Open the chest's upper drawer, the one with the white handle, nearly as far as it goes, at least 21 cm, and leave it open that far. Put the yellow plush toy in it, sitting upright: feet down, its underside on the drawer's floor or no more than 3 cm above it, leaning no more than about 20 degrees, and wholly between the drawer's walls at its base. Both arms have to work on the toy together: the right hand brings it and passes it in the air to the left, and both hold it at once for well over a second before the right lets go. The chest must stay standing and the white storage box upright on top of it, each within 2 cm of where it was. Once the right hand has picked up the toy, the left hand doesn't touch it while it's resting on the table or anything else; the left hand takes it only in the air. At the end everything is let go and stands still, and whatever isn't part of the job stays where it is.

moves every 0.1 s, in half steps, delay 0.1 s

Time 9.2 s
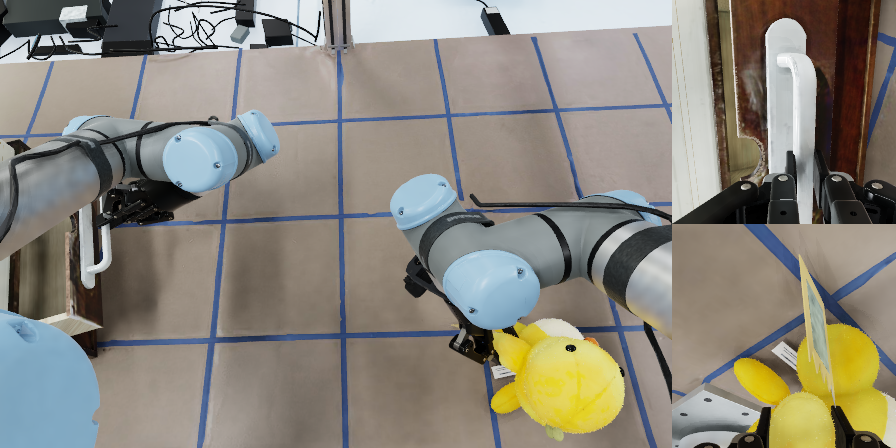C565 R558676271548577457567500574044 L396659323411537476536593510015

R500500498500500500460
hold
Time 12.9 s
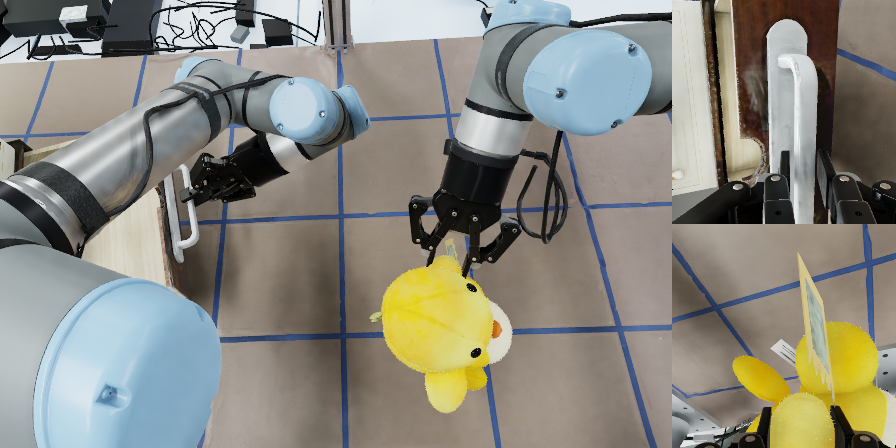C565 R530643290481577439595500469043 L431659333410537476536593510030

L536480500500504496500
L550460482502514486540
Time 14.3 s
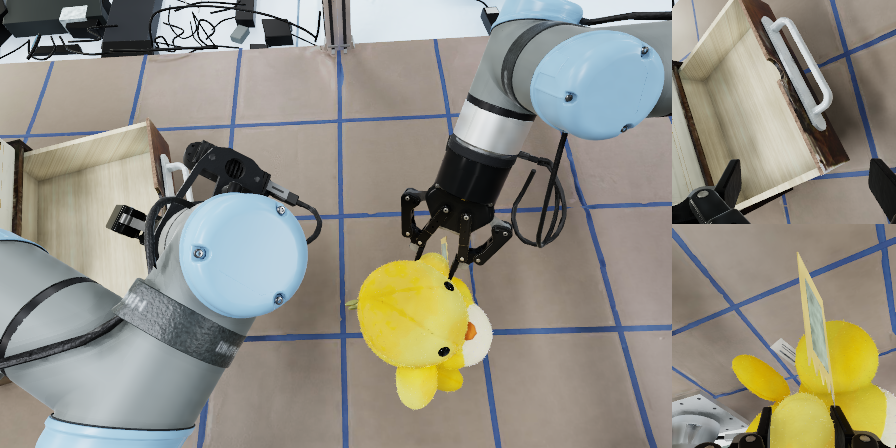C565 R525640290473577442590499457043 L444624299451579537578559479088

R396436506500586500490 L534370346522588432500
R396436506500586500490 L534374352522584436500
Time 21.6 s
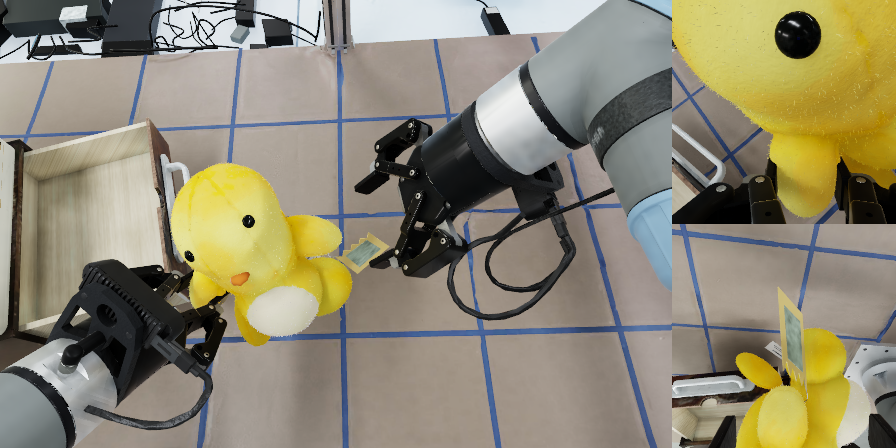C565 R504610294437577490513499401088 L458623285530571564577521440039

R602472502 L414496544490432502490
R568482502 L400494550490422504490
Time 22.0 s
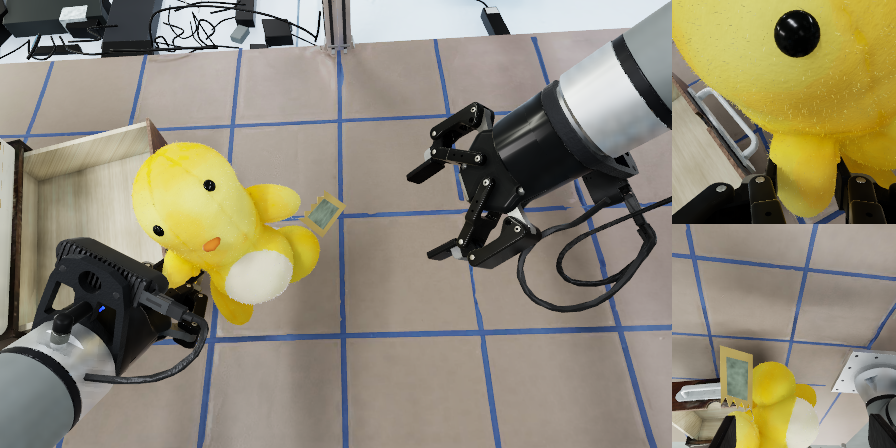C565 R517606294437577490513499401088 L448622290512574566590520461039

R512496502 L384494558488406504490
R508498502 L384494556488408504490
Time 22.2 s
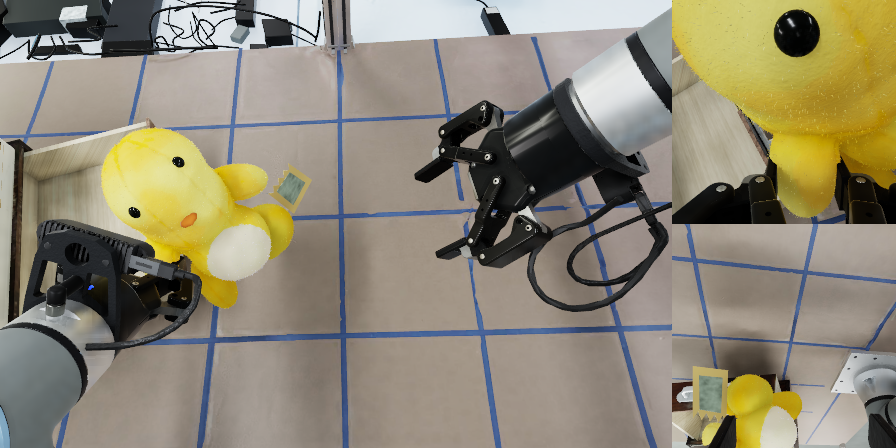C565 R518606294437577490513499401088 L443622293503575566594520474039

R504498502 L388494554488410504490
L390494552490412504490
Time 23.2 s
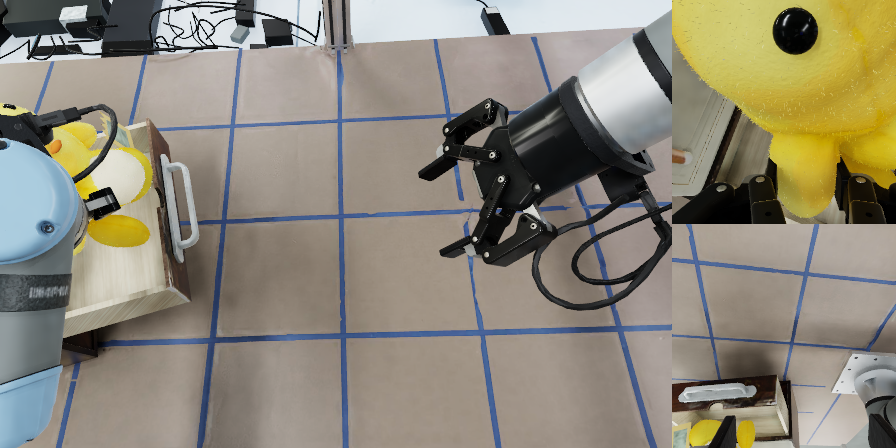C565 R519606295437577491513499401088 L408620304451581533579525556038

L470502492498484502490
L484502496498492500490
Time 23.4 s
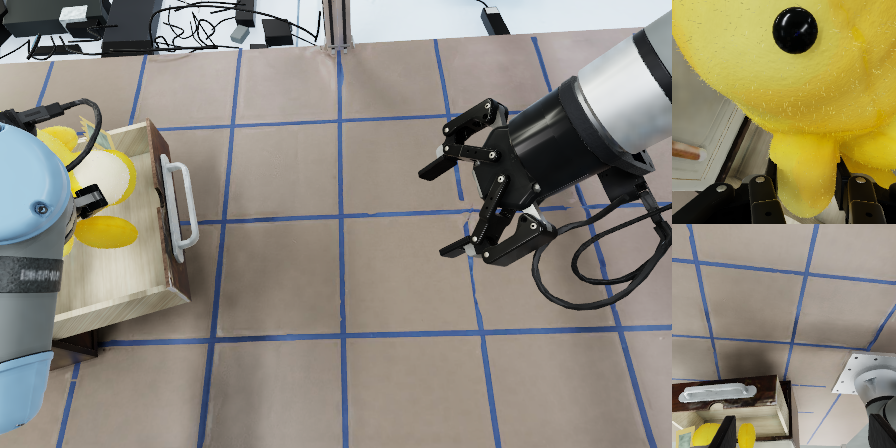C565 R519606295437577491513499401088 L404620303449581530575526561038

L492502498
L496502498
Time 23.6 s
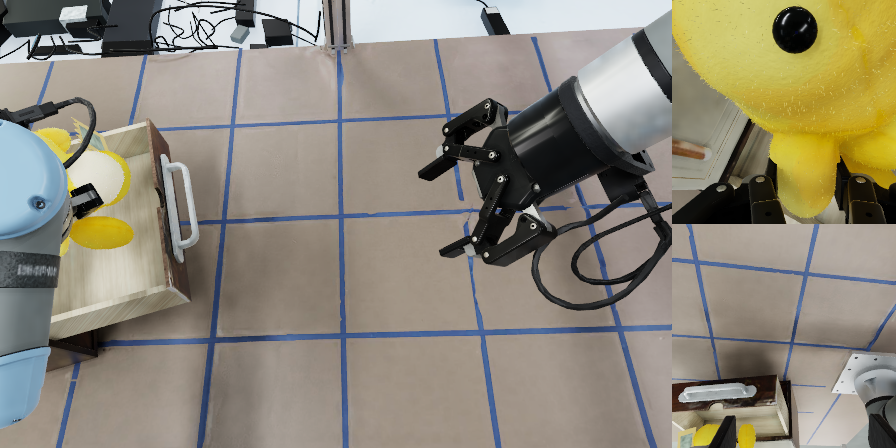C565 R519606295437577491513499401088 L403620303448581529574526562038

hold
hold
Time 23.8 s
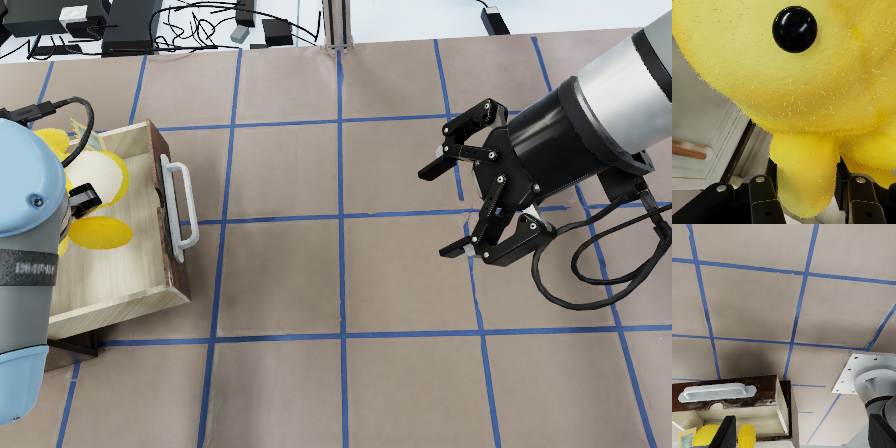C565 R519606295437577491513499401088 L403620303448581528574526562038

hold
hold
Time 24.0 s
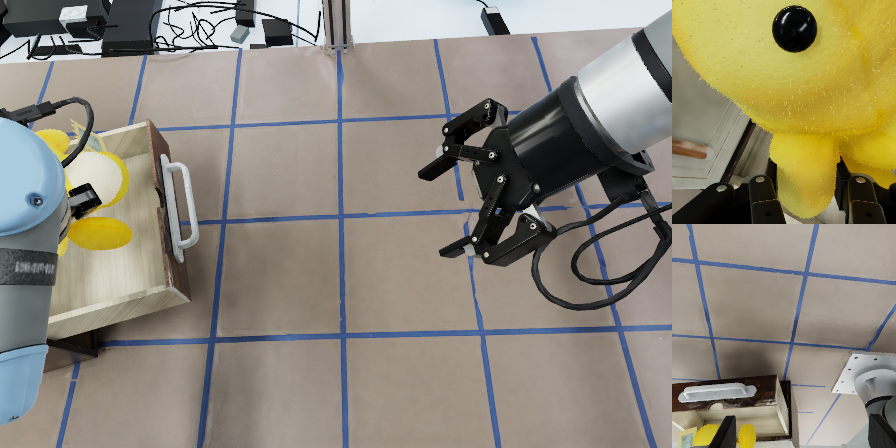C565 R519606295437577491513499401088 L403620303448581528574526562038

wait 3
L498502500502500504490
L498506500502500506490
L498522500504500508490
L498540500504500510490
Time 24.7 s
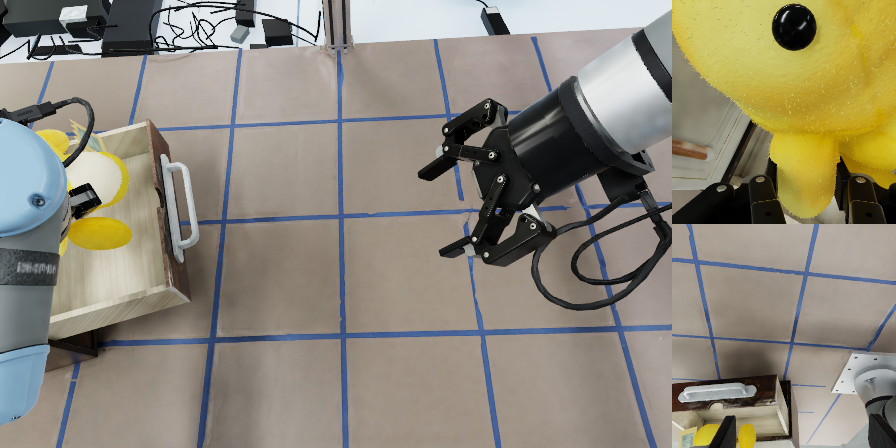C565 R519606295437577491513499401088 L403620303447580528573526563038

L498570500504500510490
L498596498504500508490
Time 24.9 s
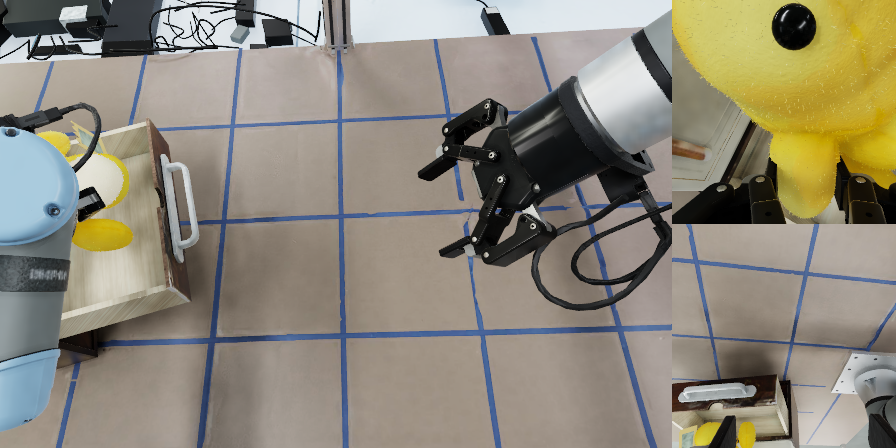C565 R519606295437577491513499401088 L402622303446579528573527563038

L498610498502500506490
L498616498
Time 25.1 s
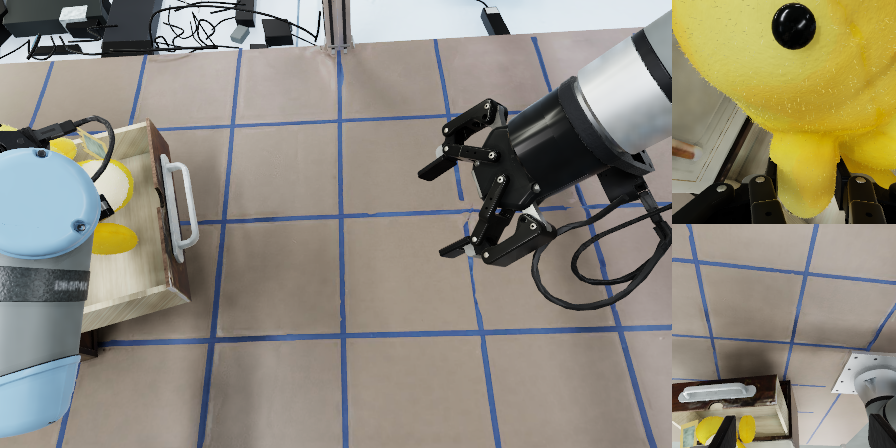C565 R519606295437577491513499401088 L402626303445578529572528563038

L500602498
L500586498
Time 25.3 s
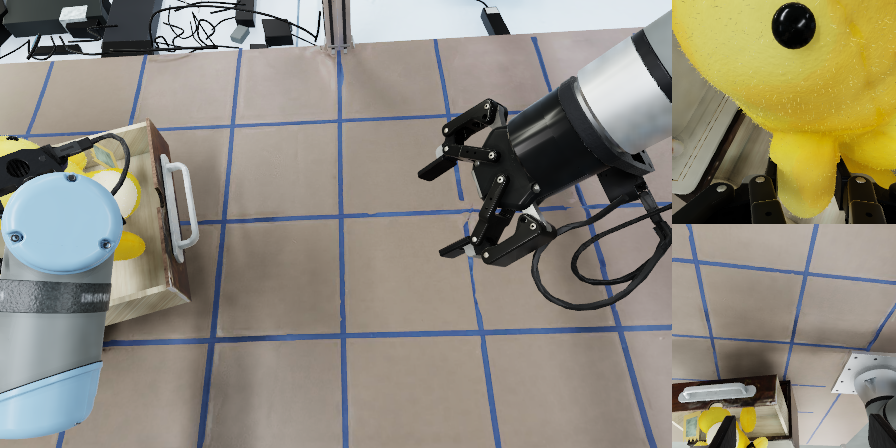C565 R519606295437577491513499401088 L402634303444577529572529563038

L500562496
L500544496
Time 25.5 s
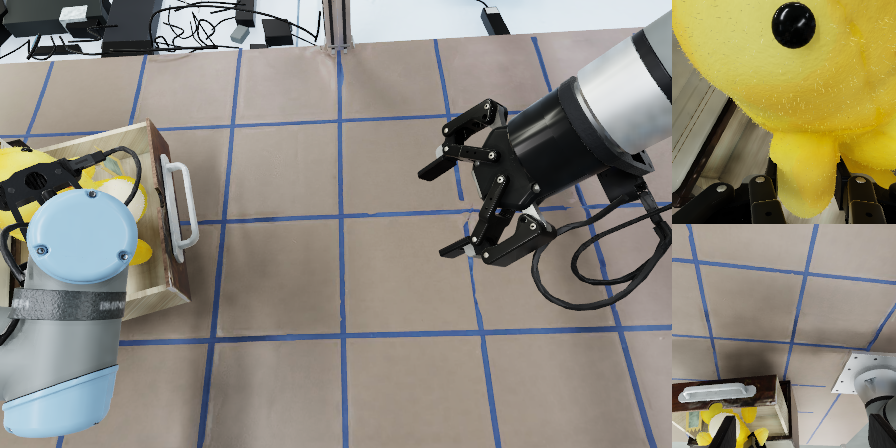C565 R519606295437577491513499401088 L402639303443577529572529563038

L500526496
L500516498
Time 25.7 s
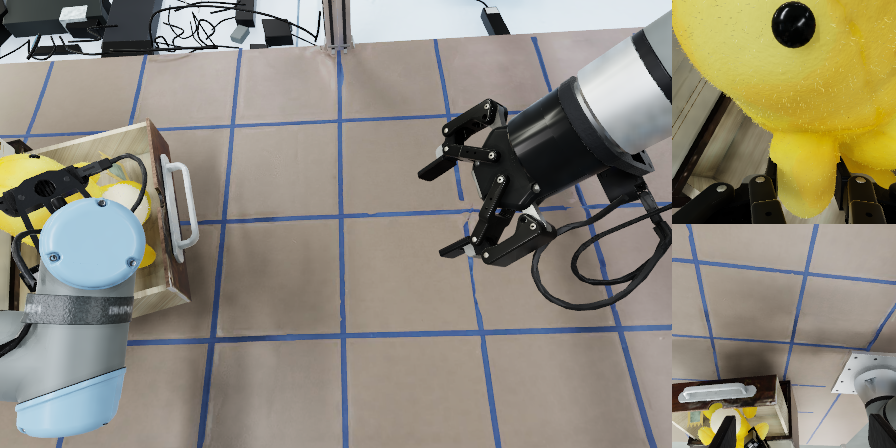C565 R519606295437577491513499401088 L402642303443577529572529563038

L500508498
L500506498
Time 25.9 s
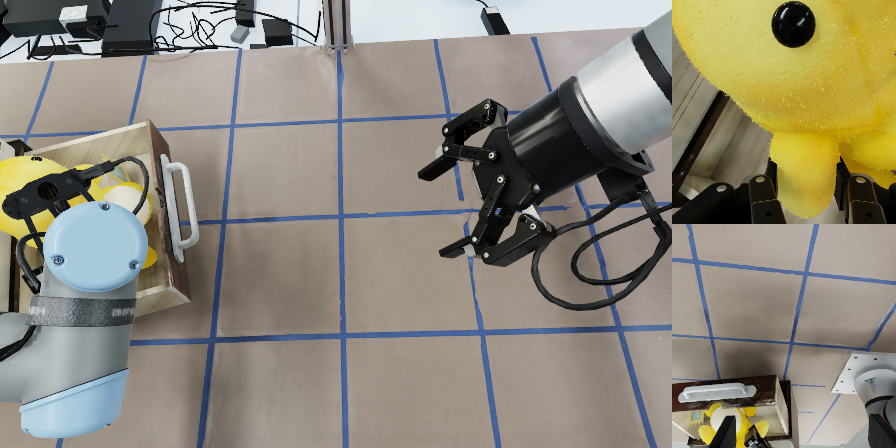C565 R519606295437577491513499401088 L402643303443577529572529563038

L502504498
L502504498
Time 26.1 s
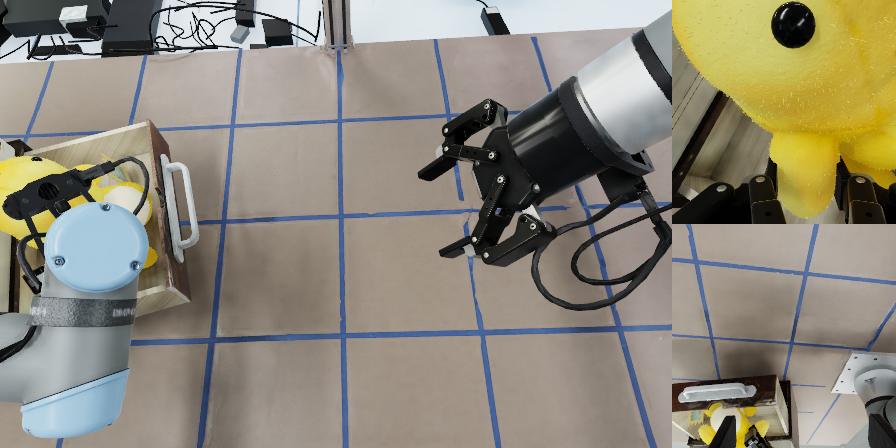C565 R519606295437577491513499401088 L402644303443577529572529563038

hold
hold
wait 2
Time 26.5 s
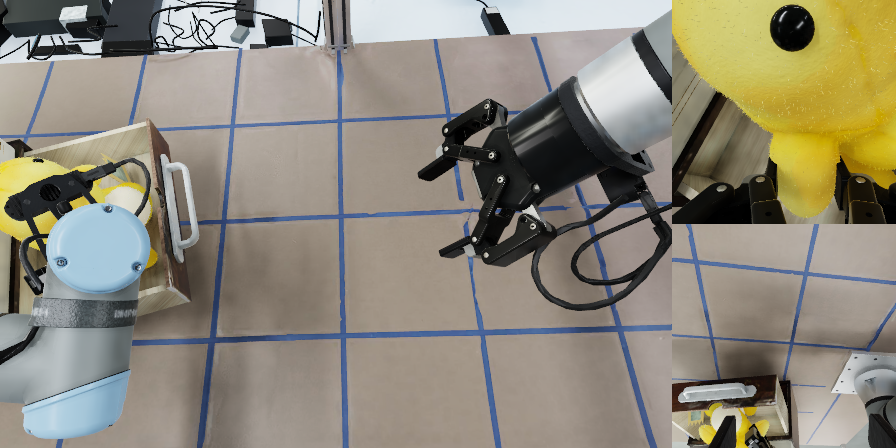C565 R519606295437577491513499401088 L402644303443577529572529563038

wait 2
L500498500500500500537
L500498500500500500537
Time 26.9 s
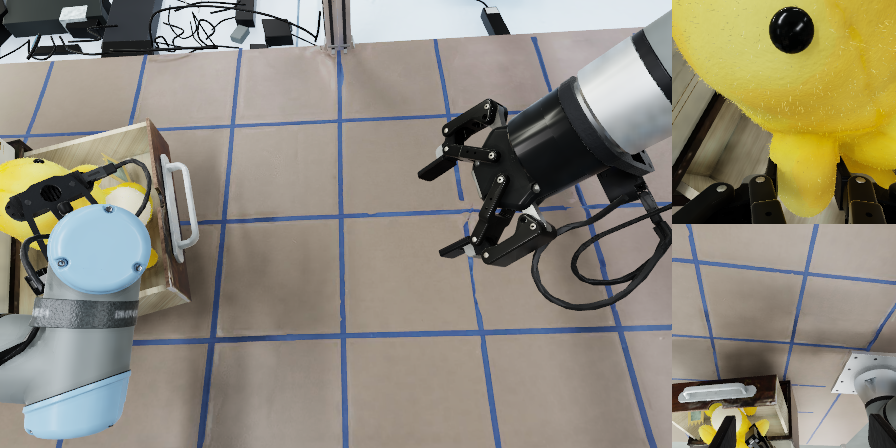C565 R519606295437577491513499401088 L402644303443577529572529563038

L500498500500500500537
L500498500500500500537
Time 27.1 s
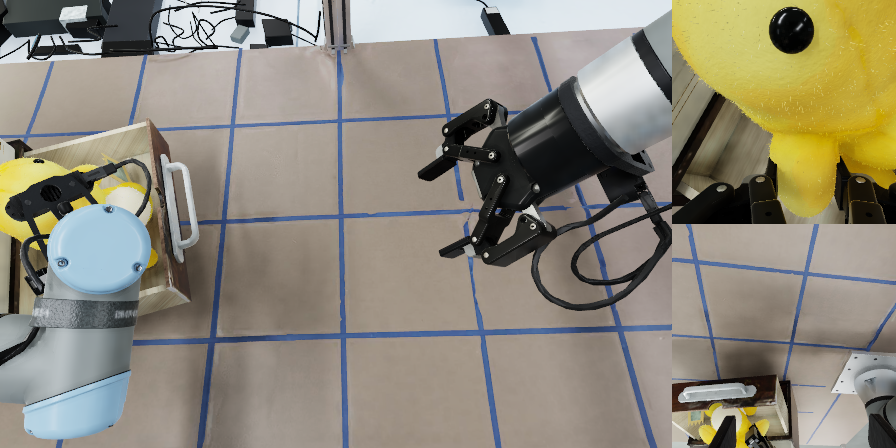C565 R519606295437577491513499401088 L402644303443577529572529563041

L504490498500500500532
L508484496500500500516
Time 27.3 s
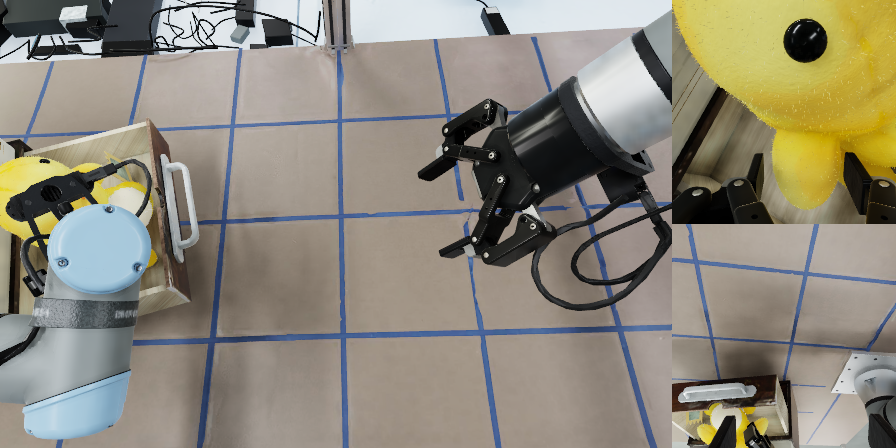C565 R519606295437577491513499401088 L402644302443577529572529563066

L524464488
L538444482
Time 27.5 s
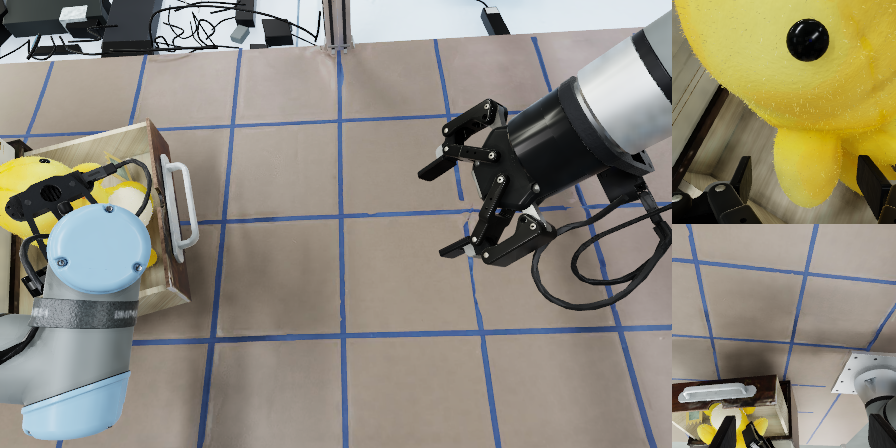C565 R519606295437577491513499401088 L403644302443577529572529563075

L558420472502500500513
L572400464502500500513
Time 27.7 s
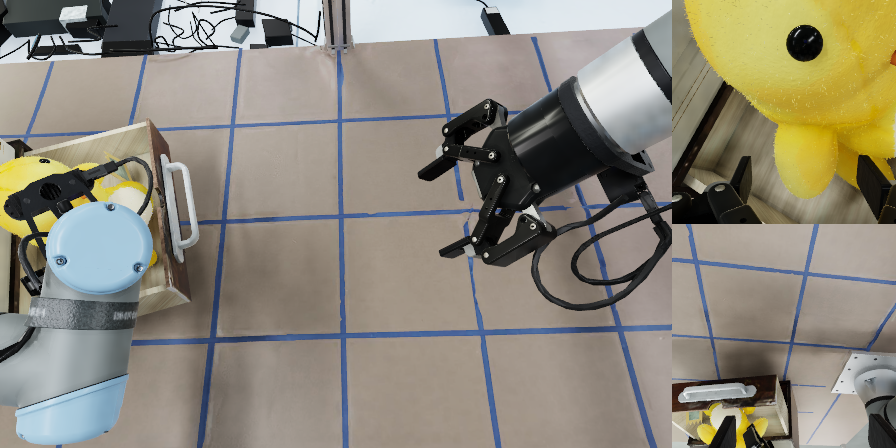C565 R519606295437577491513499401088 L405641301443577529572529563075

L578392460502500500513
L580388458500500500513
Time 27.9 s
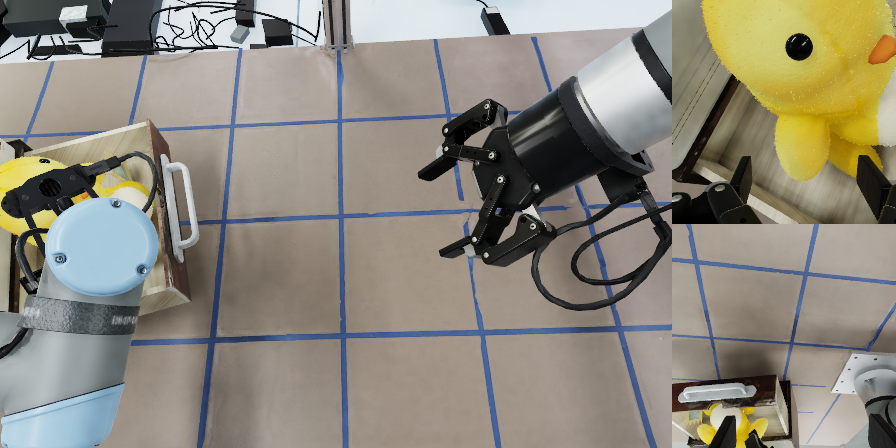C565 R519606295437577491513499401088 L408637300443577529572529563075

L566406464
L552424472
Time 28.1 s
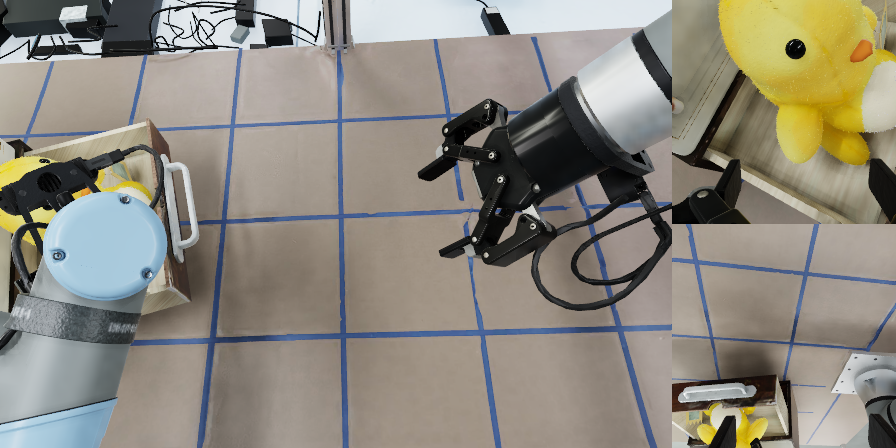C565 R519606295437577491513499401088 L414629297444577529572529563088

L534450480
L520468488
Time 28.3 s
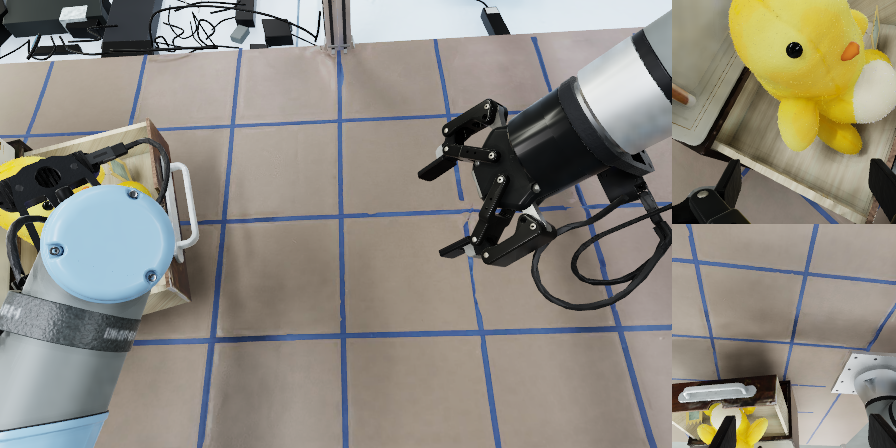C565 R519606295437577491513499401088 L417624295444577529572529563088

L510482494
L504490498
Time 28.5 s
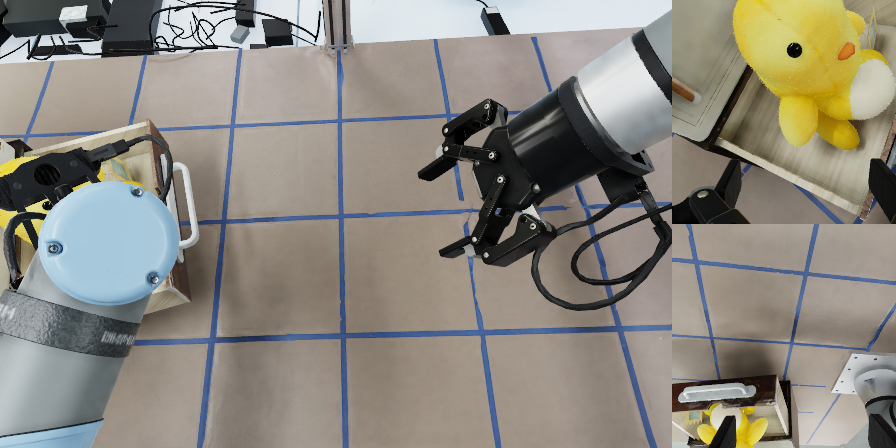C565 R519606295437577491513499401088 L419622294444577529572529563088

L502494500
hold
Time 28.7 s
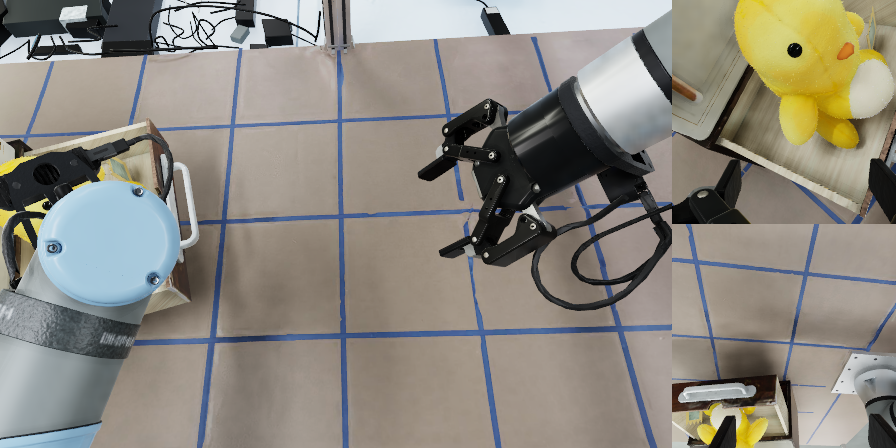C565 R519606295437577491513499401088 L419621294444577529572529563088

hold
hold
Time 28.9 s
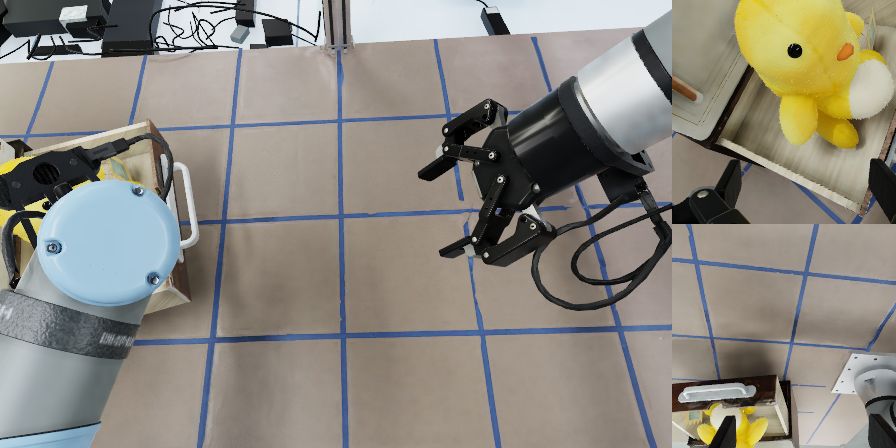C565 R519606295437577491513499401088 L419621294444577529572529563088

hold
hold
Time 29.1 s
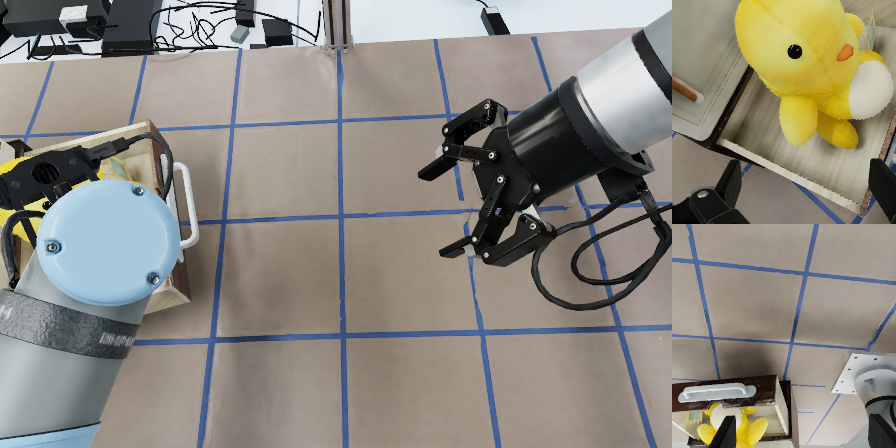C565 R519606295437577491513499401088 L419621294443577529572529563088

hold
hold
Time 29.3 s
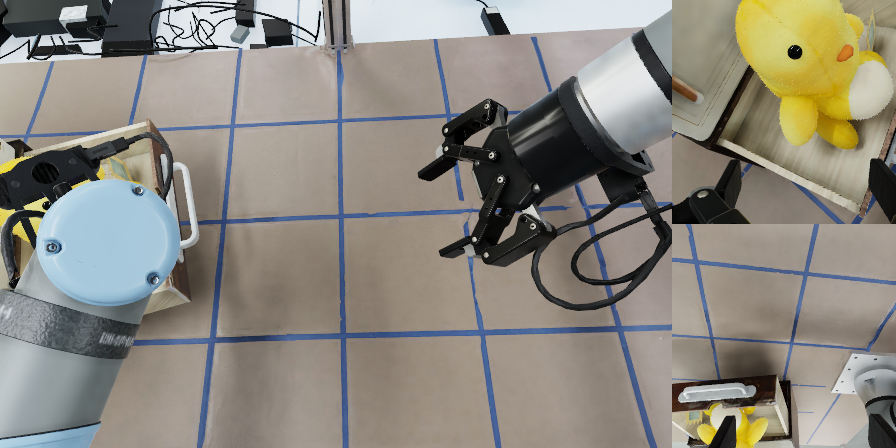C565 R519606295437577491513499401088 L419621294443577529572529563088

hold
hold
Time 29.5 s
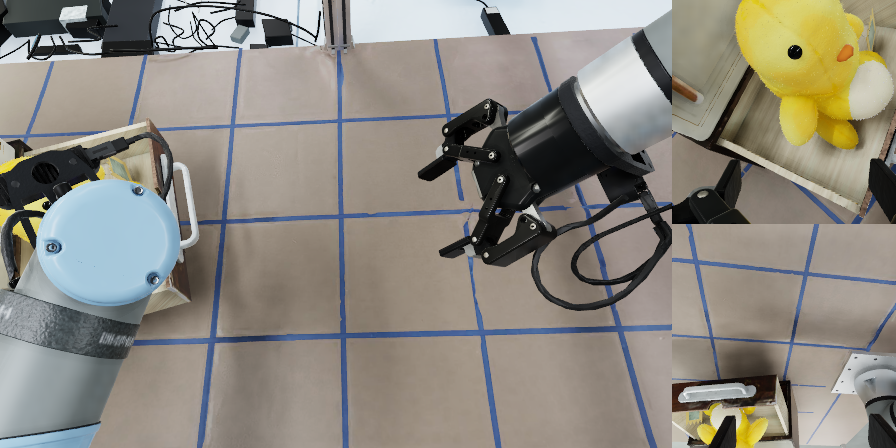C565 R519606295437577491513499401088 L419621294443577529572529563088

hold
hold
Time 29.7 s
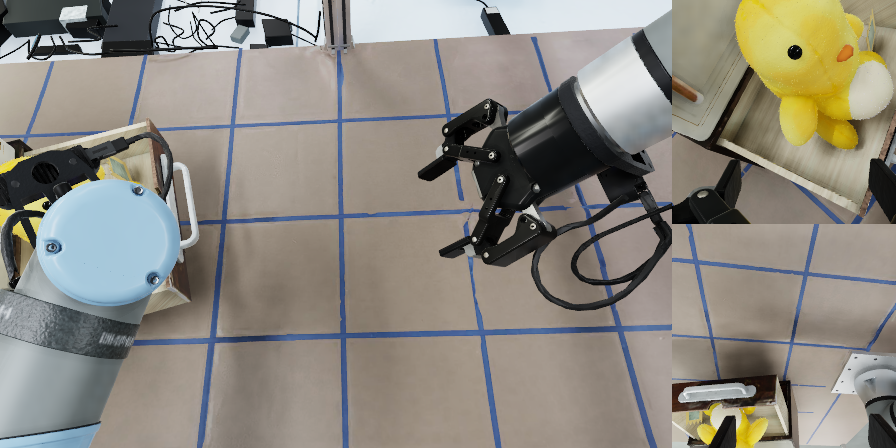C565 R519606295437577491513499401088 L419621294443577529572529563088

hold
hold
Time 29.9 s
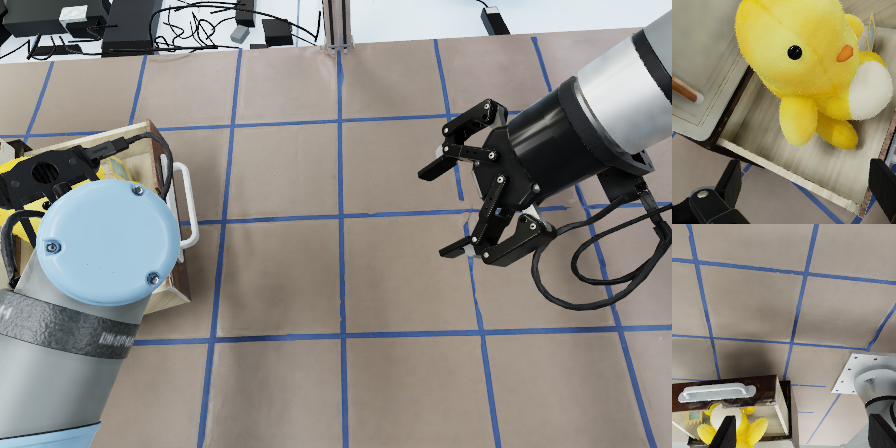C565 R519606295437577491513499401088 L419621294443577529572529563088

hold
hold
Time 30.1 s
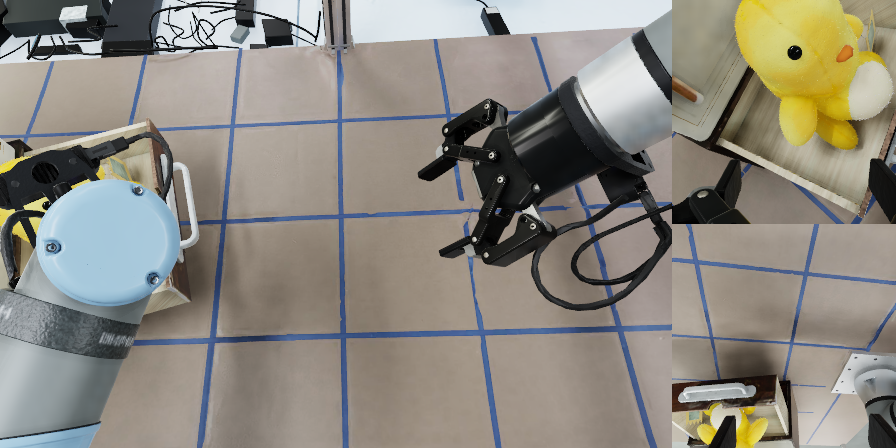C565 R519606295437577491513499401088 L419621294443577529572529563088

done
